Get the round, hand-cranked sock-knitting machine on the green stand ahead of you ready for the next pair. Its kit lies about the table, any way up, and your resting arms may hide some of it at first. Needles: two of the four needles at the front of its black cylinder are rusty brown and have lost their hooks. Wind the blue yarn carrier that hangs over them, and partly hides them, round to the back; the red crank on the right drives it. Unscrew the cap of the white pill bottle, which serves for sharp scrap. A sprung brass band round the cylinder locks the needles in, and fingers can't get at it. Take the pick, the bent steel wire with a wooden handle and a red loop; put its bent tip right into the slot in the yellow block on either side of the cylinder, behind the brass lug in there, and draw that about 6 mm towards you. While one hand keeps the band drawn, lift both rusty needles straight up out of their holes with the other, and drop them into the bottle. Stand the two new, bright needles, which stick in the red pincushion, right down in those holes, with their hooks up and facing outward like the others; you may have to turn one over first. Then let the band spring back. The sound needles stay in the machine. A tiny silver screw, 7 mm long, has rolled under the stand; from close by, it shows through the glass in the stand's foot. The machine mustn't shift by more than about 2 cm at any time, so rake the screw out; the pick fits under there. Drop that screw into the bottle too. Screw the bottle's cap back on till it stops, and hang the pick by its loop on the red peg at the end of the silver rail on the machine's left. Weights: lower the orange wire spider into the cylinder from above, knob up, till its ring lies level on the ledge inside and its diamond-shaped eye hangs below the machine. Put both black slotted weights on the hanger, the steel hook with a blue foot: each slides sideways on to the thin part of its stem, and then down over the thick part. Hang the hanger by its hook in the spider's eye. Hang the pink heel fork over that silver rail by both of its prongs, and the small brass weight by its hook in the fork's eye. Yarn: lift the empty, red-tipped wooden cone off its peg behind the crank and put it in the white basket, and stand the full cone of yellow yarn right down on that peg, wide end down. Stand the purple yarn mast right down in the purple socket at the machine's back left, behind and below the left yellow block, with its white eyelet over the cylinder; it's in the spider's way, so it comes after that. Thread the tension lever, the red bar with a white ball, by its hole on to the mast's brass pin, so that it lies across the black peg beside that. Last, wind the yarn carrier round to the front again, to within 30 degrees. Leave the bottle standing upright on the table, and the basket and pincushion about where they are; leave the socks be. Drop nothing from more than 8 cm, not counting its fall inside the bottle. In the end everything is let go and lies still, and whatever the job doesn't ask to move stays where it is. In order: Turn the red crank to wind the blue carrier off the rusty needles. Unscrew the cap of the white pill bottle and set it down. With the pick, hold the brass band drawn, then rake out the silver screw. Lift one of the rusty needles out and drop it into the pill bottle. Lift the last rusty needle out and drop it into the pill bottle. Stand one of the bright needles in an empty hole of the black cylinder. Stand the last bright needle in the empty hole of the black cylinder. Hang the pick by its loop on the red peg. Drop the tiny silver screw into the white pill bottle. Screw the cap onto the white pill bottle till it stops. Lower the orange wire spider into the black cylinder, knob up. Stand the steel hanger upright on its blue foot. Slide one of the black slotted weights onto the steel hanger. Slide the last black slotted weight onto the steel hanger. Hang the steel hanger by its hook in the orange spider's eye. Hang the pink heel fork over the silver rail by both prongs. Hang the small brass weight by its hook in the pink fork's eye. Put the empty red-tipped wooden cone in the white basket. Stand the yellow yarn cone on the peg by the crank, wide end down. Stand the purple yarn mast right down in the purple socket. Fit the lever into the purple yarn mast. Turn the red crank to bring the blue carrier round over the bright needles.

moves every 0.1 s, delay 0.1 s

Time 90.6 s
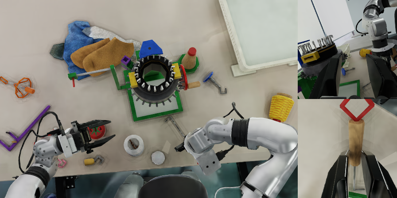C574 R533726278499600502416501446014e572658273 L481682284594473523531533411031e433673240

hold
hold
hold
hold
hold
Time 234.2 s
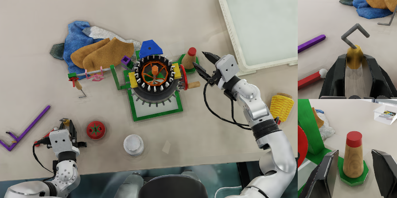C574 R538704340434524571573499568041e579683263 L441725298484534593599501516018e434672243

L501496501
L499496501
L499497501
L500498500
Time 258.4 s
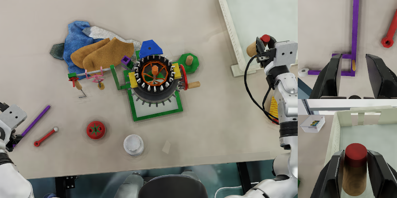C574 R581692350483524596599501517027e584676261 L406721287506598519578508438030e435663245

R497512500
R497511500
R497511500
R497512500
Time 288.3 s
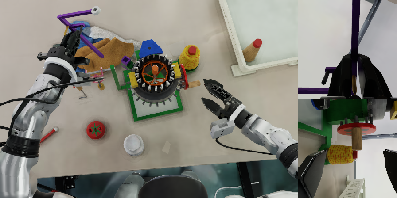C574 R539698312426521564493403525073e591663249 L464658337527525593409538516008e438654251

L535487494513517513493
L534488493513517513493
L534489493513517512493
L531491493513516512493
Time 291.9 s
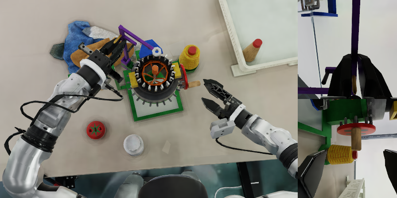C574 R539698312426521564494403525073e591663249 L489660332559517579420500560008e440655256

L498504501
L498503501
L499502501
hold
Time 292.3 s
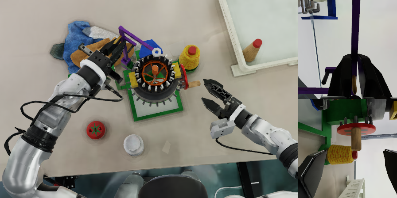C574 R539698312426521564494403525073e591663249 L488661332559518579420499560008e440656256

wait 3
L500502500
L500505499
L501505499
L502504499
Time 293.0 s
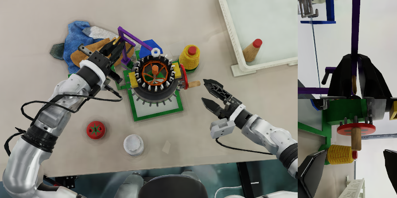C574 R539698312426521564494403525073e591663249 L488663333558519579419500559008e440656256

L501505500
L501507499
L502504499
L502504499
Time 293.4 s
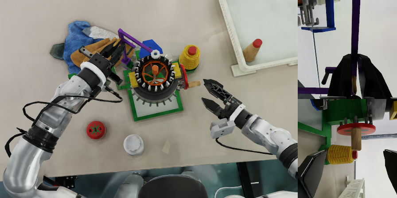C574 R539698312426521564494403525073e591663249 L488665333558519579419500559008e440657256

L501505499
L502505499
L502505499
L502506500
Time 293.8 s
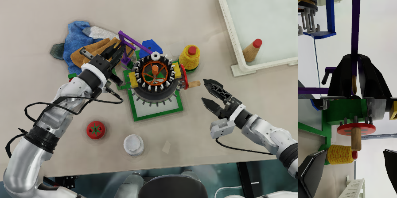C574 R539698312426521564494403525073e591663249 L488667333558519579419500559008e440658256

L502505500
L502505499
L502505499
L502504499
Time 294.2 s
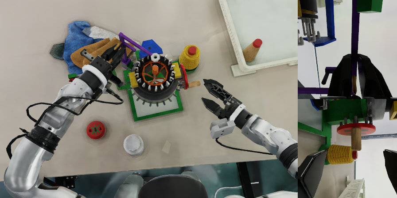C574 R539698312426521564494403525073e591663249 L488670333558519579419500559008e440659256

L502504499
L502506499
L502505499
L502505499
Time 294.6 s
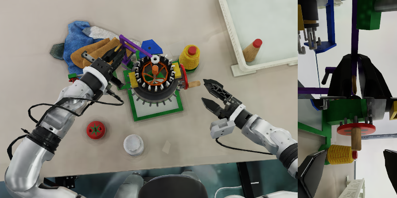C574 R539698312426521564494403525073e591663249 L488671333558518579419500559008e439660256

L502508499
L502508499
L502508499
L502508499
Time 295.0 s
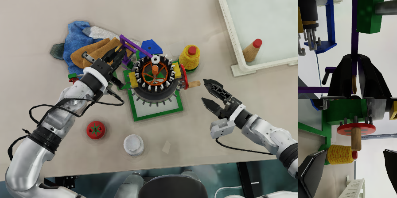C574 R539698312426521564494403525073e591663249 L488671333558516580419499559008e439660256

L501508499
L500500500500500500493
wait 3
L500501500500500500516
L500501500500500500516
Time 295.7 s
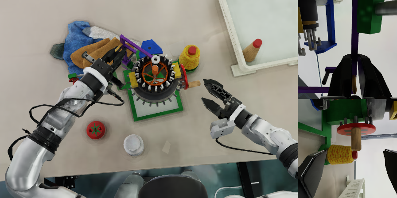C574 R539698312426521564494403525073e591663249 L488671333558516580419499559010e439660256

L500501500500500500511
hold
L492497488
L483495476499500500500
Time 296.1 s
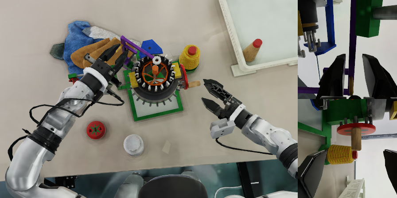C574 R539698312426521564494403525073e591663249 L487672332557517580419499558022e439660254

L487495479
L496492483492501496500
L497491485484499495500
L493490485479497495500
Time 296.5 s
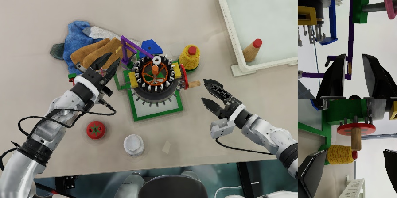C574 R539698312426521564494403525073e591663249 L482669325556522580418503557022e436657248

L496493486477497494500
L495496488476497494500
L493495488476496494500
L494494488476496494500
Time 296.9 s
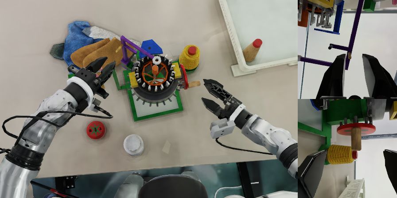C574 R539698312426521564494403525073e591663249 L480665321554538575416522550022e437653247

L495494487476496494500
L493495486476495495500
L492497486476494496500
L490500486477492497500
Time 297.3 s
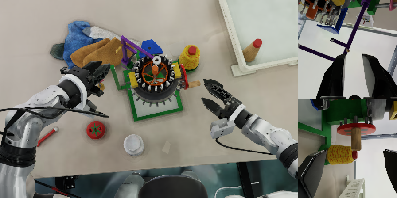C574 R539698312426521564494403525073e591663249 L477662317552553567415538536022e439649249

L489503486477491499500
L488504485477490499500
L488504486477490500500
L487505486478489500500
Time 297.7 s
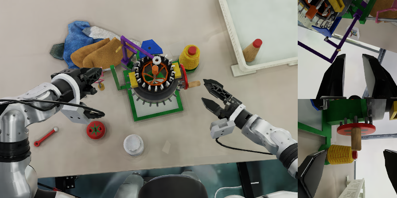C574 R539698312426521564494403525073e591663249 L472661313543569559411544513022e442645251

L486505486479488501500
L481508487480487501500
L480510488480486501500
L477511490483486501500
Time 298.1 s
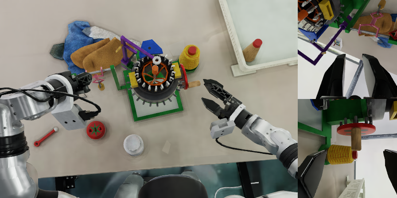C574 R539698312426521564494403525073e591663249 L466662309532581548410542489022e444642252

L479509492486487501500
L483508494489489501500
L486506495491490500500
L489505496493492500500
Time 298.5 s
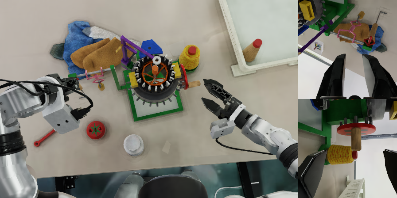C574 R539698312426521564494403525073e591663249 L459665306524588541412538471022e444641251

L490505497495494500500
L492504498496495500500
L493504498496495499500
L493504498496495499500
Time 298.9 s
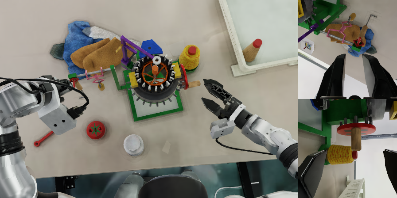C574 R539698312426521564494403525073e591663249 L456666305520590538414535463022e444641251

L493504498496495499500
L495503498497496499500e503493498
L498502499498498499500e503493498
L499504499
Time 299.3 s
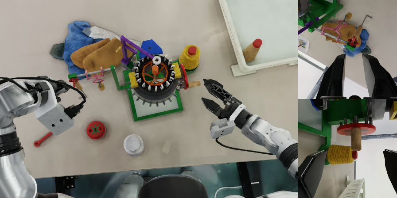C574 R539698312426521564494403525073e591663249 L454666304519591538416535459022e444641250

L500506500
L501503500
L501502500
hold
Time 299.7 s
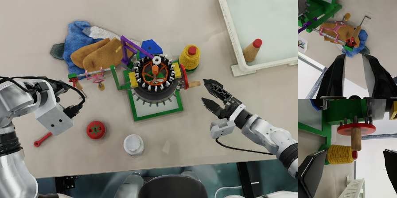C574 R539698312426521564494403525073e591663249 L454667304519591536416534458022e444640250

hold
hold
hold
L488506498497493501500
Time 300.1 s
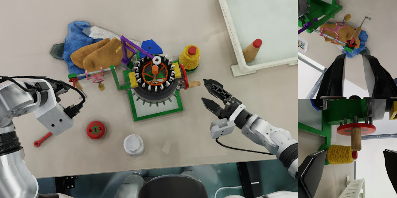C574 R539698312426521564494403525073e591663249 L454667304520591536416535458022e444640250

L475512496494485502500
L465517495492480502500
L463519494491479502500
L464520494492478501500
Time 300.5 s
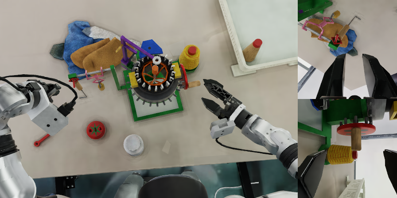C574 R539698312426521564494403525073e591663249 L445672302513594531426530440022e443642249

L466521494492478501500
L468522494493478500500
L469522494493478500500
L471522493493477499500
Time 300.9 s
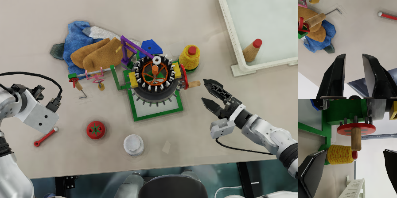C574 R539698312426521564494403525073e591663249 L434679300506597525444524420022e441644248

L473522493493478499500
L477523491493478498500
L479523491493478498500
L482523490492478497500
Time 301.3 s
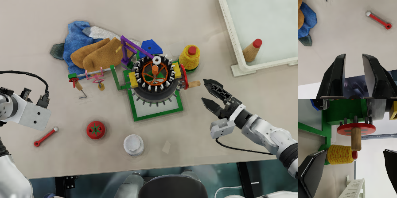C574 R539698312426521564494403525073e591663249 L426687297504598518468518407022e440646248

L484523490492479497500
L487523490494478496500
L488523490495478496500
L492525489496478495500
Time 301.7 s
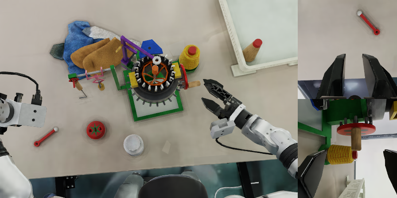C574 R539698312426521564494403525073e591663249 L421696293504599511494511401022e438649247

L494526489497478494500
L496527488498478493500
L498527488498478493500e493512489
L499527489499478493500e493512488
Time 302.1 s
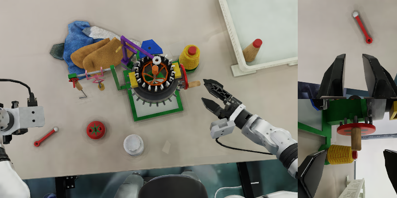C574 R539698312426521564494403525073e591663249 L420706288510599508521506403022e437651244

L500522494501479494500
L500517498503482495500
L500517496502484494500
L499515495501486495500
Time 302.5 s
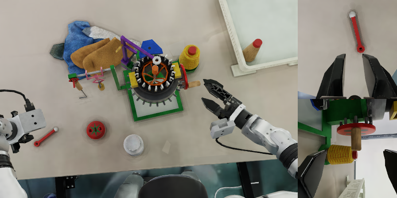C574 R539698312426521564494403525073e591663249 L420714286515598512543504410022e435654242

L499510495500491497500
L499508496500492498500
L498508495500493498500
L498508495500492498500
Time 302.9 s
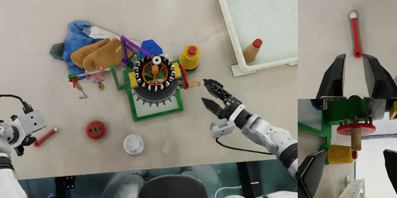C574 R539698312426521564494403525073e591663249 L420718284517598514553503415022e435655241

L498508495500493498500
L498508495500493498500
L498508495499493498500
L498506496500494499500
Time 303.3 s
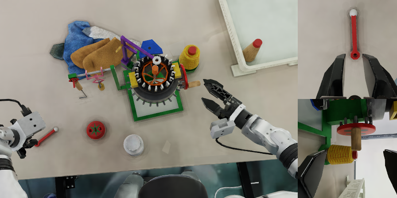C574 R539698312426521564494403525073e591663249 L420721283519597515559501420022e435655241

L498504496500497500500
L498501497
L498501497
L498500497
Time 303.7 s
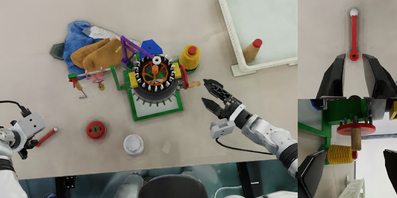C574 R539698312426521564494403525073e591663249 L421721283519597516561501421022e435655241

L498500497
L497501497
L498500498
L498500499
hold
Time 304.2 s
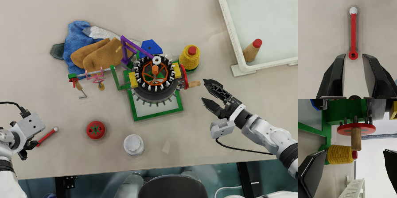C574 R539698312426521564494403525073e591663249 L420721282519597516562501421022e435656241

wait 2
L501508501499499500500
L502514501499498500500
L502513501500497500500
L503510503502497499500
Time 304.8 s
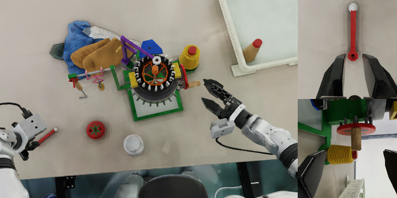C574 R539698312426521564494403525073e591663249 L420725282517597515562501422022e435656243

L502511502
L503511502
L501506503
L501505502
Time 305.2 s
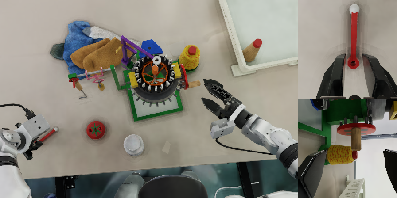C574 R539698312426521564494403525073e591663249 L421728283518597515563501422022e435658244

L501506501
L501508501
L501507501
L500504502
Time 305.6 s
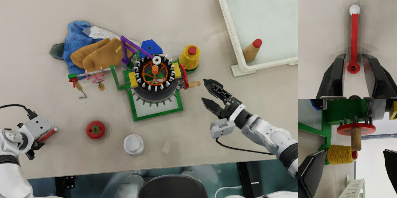C574 R539698312426521564494403525073e591663249 L421731283518597516563501422022e435658246

L500502501
L501502500
L501502499
L501502499
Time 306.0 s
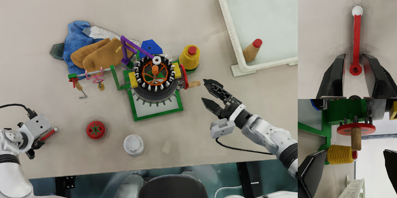C574 R539698312426521564494403525073e591663249 L421731284518597516563501423022e435659246

L501502499
L501502498
L501502499
L501502499499499500478
L501502498499499500478
L502502497498500499491
L502502497499500499494
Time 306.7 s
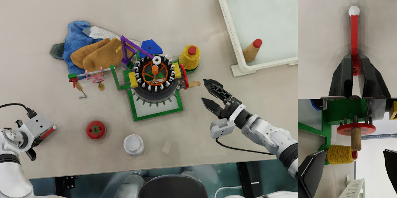C574 R539698312426521564494403525073e591663249 L421731284517597517564503423006e435659246

L501502497499500499494
L502502497499500499494
L504485498499502499494
L507468500499503498494
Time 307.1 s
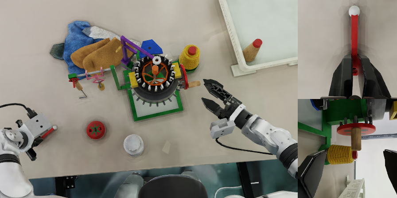C574 R539698312426521564494403525073e591663249 L422730284519597517563501423006e435658245

L515455506500511498494
L525452511499518497494
L531449516500522497494
L531447517502522496494
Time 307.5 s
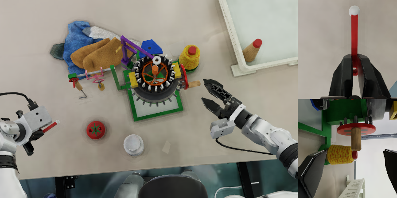C574 R539698312426521564494403525073e591663249 L429712289525596514549500413006e436653242

L534447519505521494494
L537447521508520493494
L539448523512518492494e504495509
L540450523514517490494e505496510
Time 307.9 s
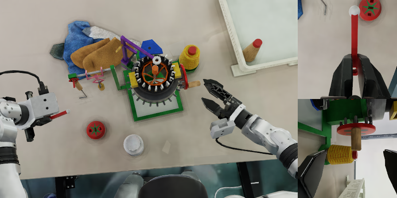C574 R539698312426521564494403525073e591663249 L441695295535593513528503404006e437650244

L541452525517515489494
L542453525520514489494
L540460523521511489494
L539466521522509489494
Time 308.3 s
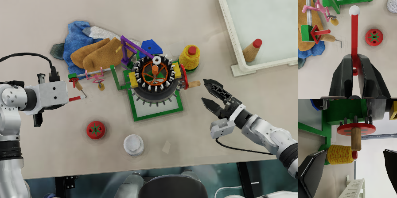C574 R539698312426521564494403525073e591663249 L453681304547585524514520403006e438649247

L537471519523508490494
L536473518524507490494
L533476516524506491494
L532478514524506492494
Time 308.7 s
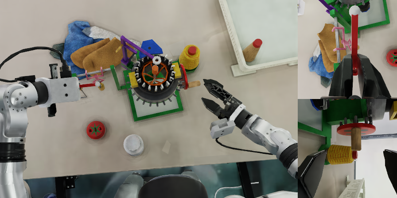C574 R539698312426521564494403525073e591663249 L463674311556572541510544411006e438649246

L530481513524505493494
L528482512525505493494
L525483510525505494494
L523483509525506495494
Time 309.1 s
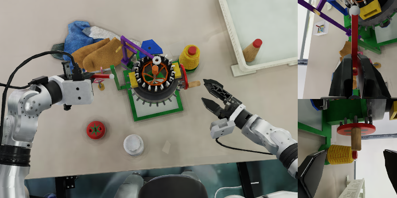C574 R539698312426521564494403525073e591663249 L472671316563555555509565425006e437650244

L521483508525507495494
L519484507525507496494
L518485505525507496494
L516486503525508497494
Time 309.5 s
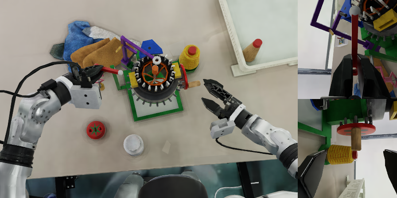C574 R539698312426521564494403525073e591663249 L477668319567536565508584446006e437651245

L515487502524508498494
L513487502525508498494
L511488501525507498494
L509489500525507499494
